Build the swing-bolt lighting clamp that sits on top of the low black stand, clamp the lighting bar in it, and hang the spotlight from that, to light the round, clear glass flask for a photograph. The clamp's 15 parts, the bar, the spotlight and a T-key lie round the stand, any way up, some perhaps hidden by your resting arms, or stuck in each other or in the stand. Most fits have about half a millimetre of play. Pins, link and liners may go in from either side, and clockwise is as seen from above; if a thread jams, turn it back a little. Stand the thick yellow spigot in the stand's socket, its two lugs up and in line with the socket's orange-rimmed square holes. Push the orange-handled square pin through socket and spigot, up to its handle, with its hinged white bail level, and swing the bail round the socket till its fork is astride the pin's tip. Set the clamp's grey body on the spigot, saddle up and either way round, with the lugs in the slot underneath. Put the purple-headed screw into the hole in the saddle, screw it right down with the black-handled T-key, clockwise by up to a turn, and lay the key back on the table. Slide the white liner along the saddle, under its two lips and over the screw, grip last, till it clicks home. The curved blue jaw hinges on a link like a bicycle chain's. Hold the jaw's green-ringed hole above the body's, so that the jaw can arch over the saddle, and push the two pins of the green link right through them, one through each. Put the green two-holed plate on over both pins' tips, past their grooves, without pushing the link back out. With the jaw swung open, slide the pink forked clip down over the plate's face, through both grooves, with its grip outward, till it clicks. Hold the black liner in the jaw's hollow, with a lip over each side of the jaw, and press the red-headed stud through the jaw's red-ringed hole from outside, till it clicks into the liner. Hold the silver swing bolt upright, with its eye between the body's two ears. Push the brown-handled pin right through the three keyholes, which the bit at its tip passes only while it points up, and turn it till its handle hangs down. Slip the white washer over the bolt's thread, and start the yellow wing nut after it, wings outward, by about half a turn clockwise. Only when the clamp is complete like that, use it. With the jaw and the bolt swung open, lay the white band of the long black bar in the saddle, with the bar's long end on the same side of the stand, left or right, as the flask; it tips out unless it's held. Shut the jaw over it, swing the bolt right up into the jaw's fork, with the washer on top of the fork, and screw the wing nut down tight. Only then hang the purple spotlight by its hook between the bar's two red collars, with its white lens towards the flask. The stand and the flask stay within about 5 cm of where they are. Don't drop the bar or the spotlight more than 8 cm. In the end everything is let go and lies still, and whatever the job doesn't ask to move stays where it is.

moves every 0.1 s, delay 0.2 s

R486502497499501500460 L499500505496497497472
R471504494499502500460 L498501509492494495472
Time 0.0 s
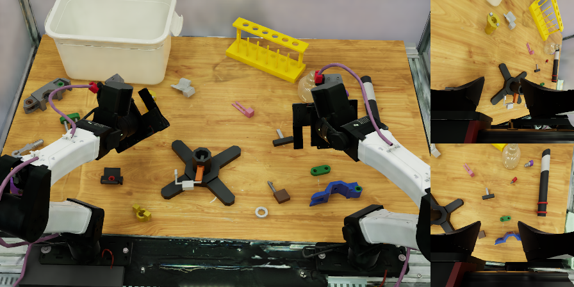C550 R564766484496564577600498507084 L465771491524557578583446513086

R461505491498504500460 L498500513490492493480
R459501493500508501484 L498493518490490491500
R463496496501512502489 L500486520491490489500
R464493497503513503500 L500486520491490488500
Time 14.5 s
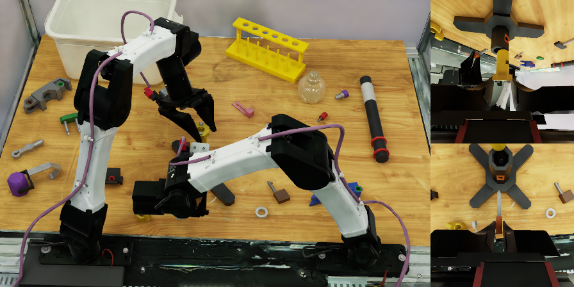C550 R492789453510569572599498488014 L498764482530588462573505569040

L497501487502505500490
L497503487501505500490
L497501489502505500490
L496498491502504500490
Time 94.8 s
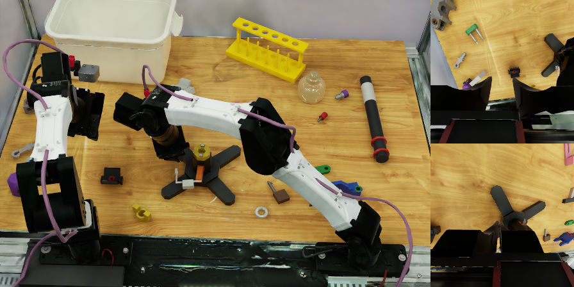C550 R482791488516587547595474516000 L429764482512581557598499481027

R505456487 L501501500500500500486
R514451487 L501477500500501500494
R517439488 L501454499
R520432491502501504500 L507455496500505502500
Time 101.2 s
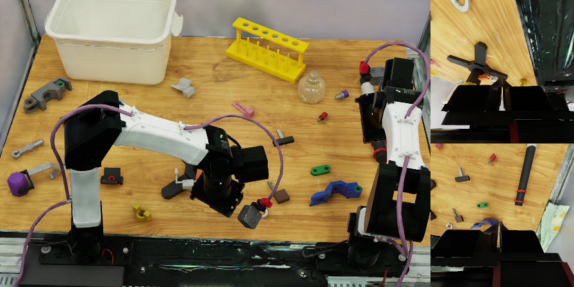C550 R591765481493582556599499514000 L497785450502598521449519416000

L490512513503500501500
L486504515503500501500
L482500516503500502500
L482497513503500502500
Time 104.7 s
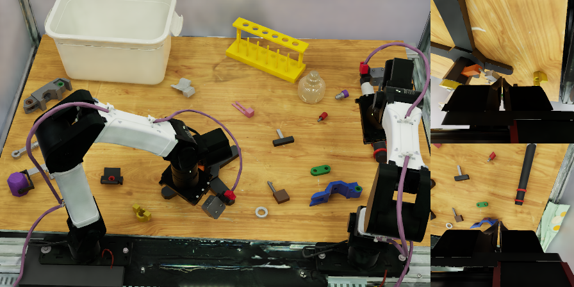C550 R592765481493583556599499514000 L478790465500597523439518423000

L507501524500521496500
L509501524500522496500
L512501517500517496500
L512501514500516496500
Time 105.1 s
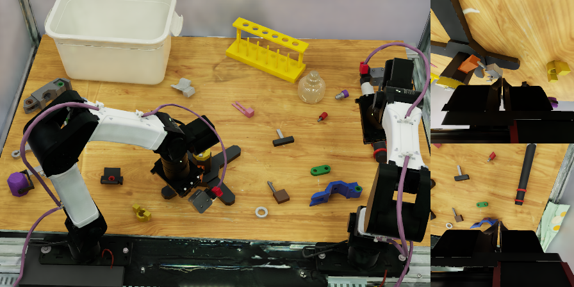C550 R592765481493583556599499514000 L476790473504597523428519433000

L513502511499515497500
L511502512499514497500
L511502509499511497500
L512502508498510497500
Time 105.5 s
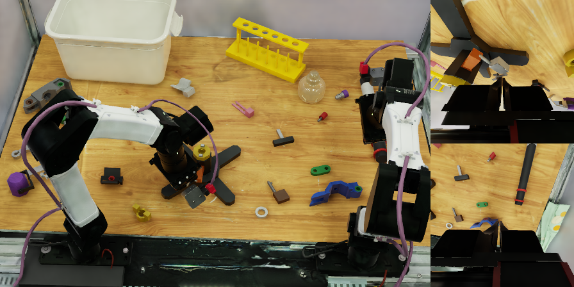C550 R592765481493583556599499514000 L476789478507597523421520443000

L513502508498509496500
L513503509498509496500
L515502511499509496500
L516502511499509496500
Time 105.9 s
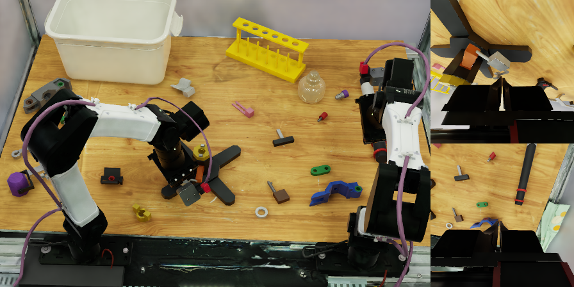C550 R592765481493583556599499514000 L476790480509597522417519448000

L516501509499507497500
L515500507499505496500
L516499506499503496500
L515499505499502495500
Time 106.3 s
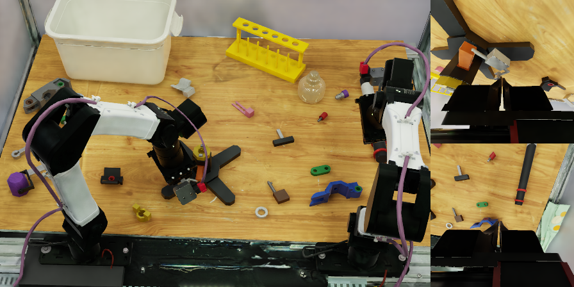C550 R592765481493583556599499514000 L477790481509597521414518453000

L514499505499502496500
L514499504499502496500
L512499504499501496500
L510499502499501496500
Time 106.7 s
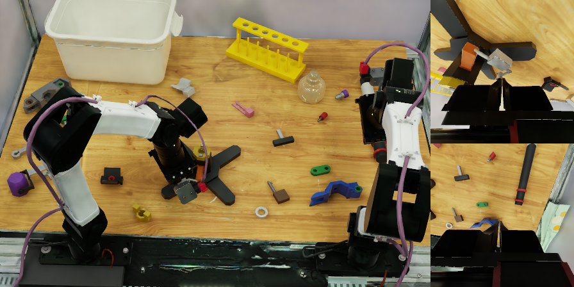C550 R592765481493583556599499514000 L478790482510597520413519454000

L509499500499501497500
L505501498
L502501498
L502501498
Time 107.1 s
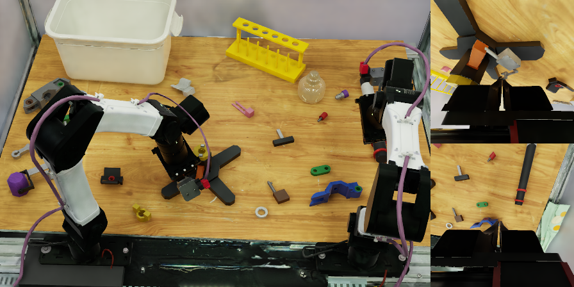C550 R592765481493583556599499514000 L480790483512597520414521454000

L502501498
L502501498
L498495501
L495489505500500500500
L495490504
L494492503
L489496501501499503500
L487496501502498504500
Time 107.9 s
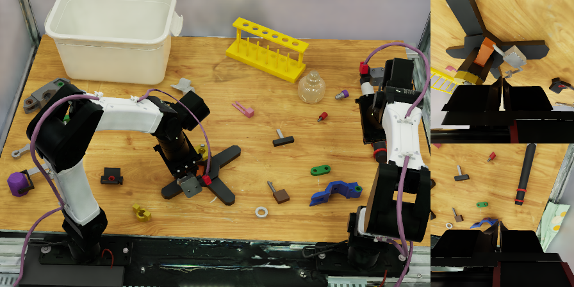C550 R592765481493583556599499514000 L482788484517597518414523455000

L487496502502498504500
L486496502502498504500
L487496502503498504500
L490496502503498504500
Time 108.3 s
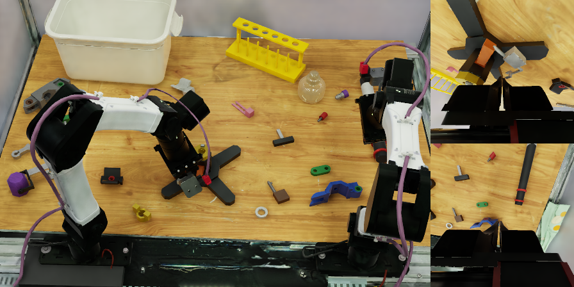C550 R592765481493583556599499514000 L481788484516597517414522455000

L493498501502499503500
L494502500501499503500
L497503500
L498502500
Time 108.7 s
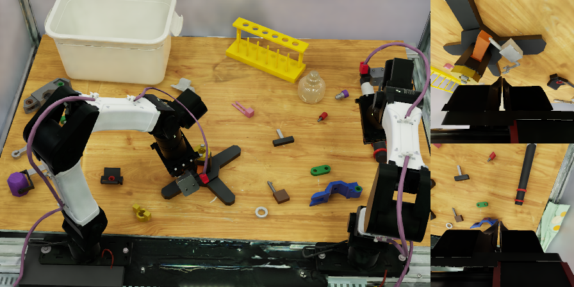C550 R592765481493583556599499514000 L479787484513597520414521454000

L499503499
L500503498
L500503498
L500503498
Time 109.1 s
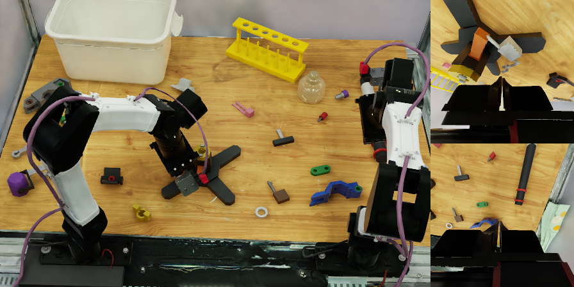C550 R592765481493583556599499514000 L479787485513597521414521454000

L500503498
L500503498
L501502499
hold
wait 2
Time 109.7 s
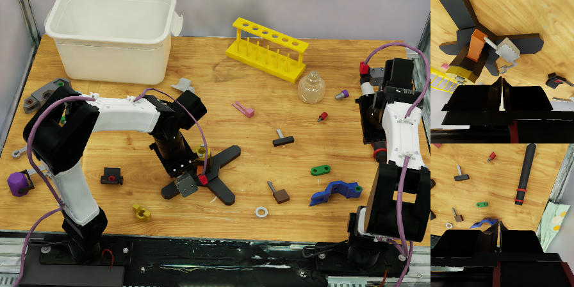C550 R592765481493583556599499514000 L478787484512597521414521454000

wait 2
L502488499499499499540
L502477498499498498540
L502474496498492496535
L504472496499486492505
L505475494499480489500
L505479491497477487500
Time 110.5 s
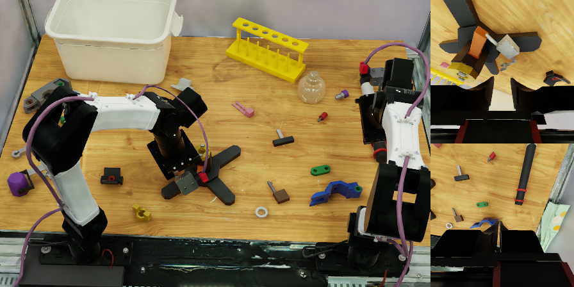C550 R592765481493583556599499514000 L478784484512597520416521450041

L506481491497475486500
L507481492497474485500
L508481492497473485500
L508482492497473484500
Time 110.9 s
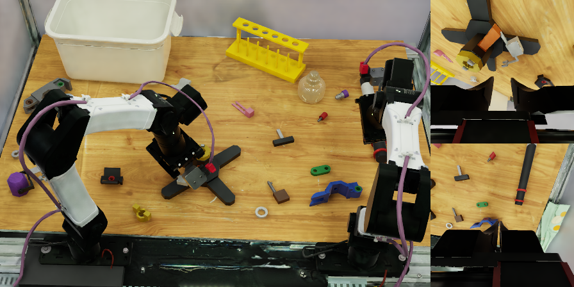C550 R592765481493583556599499514000 L478782481516596521430526433042

L508482492497472484500
L508482493498472484500
L509483493498472483500
L509484493498472483500
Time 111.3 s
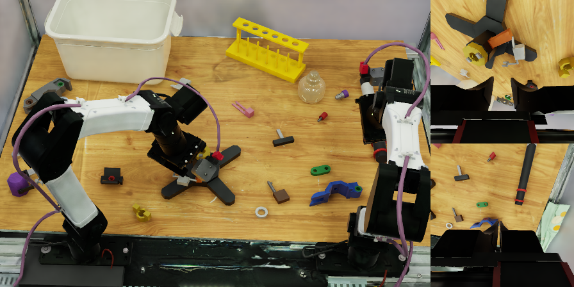C550 R592765481493583556599499514000 L478779478520595524455531416042

L509485494498472483500
L509486494498472484500
L508488494498472484500
L507489494498471485500
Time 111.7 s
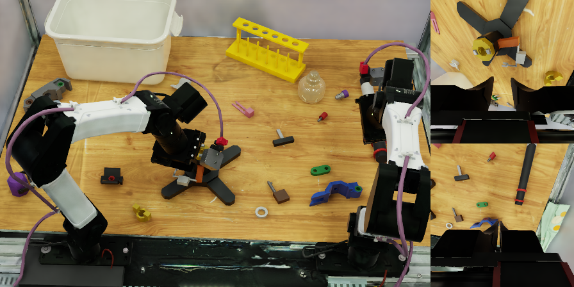C550 R592765481493583556599499514000 L479777476525593527477533408042

L506489494499471485500
L505490494499470485500
L504491494499471485500
L503492495499470485500
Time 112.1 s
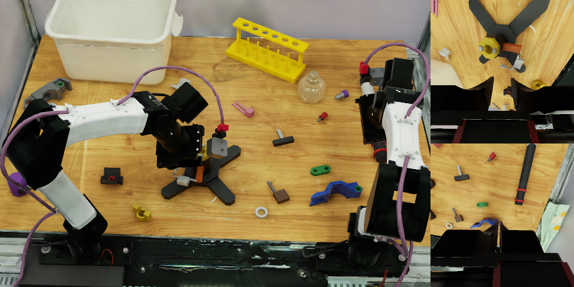C550 R592765481493583556599499514000 L481776473528591531504531405042

L504492496500470485500
L504492496500470485500
L505492496500471485500
L505492497500470485500
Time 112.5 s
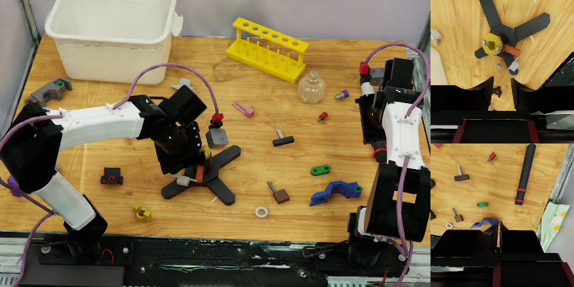C550 R592765481493583556599499514000 L481776469529589536531526409042

L505492497500470485500
L505492498500470485500
L504493498500470485500
L504493498500470485500
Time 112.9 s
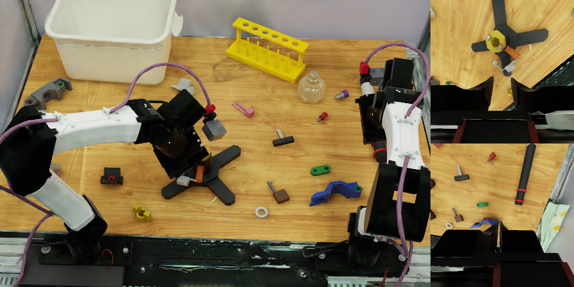C550 R592765481493583556599499514000 L482776467528587541555520419042

L504493497500470485500
L504494497500470485500
L504494498500470485500
L503495498500469486500
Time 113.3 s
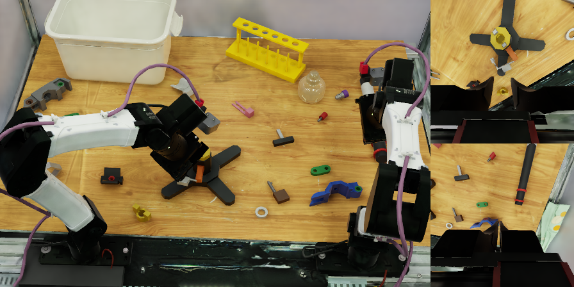C550 R592765481493583556599499514000 L483776464526585545575511435042

L503497498500469486500
L502498498500469486500
L500503501501475489500
L500505504502481492500
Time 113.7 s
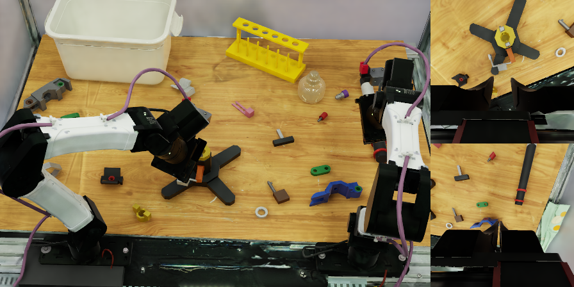C550 R592765481493583556599499514000 L484777461523584550591500459042

L500505507503487494500
L503504509504491495500
L504503509504493495500
L504504510504494496500
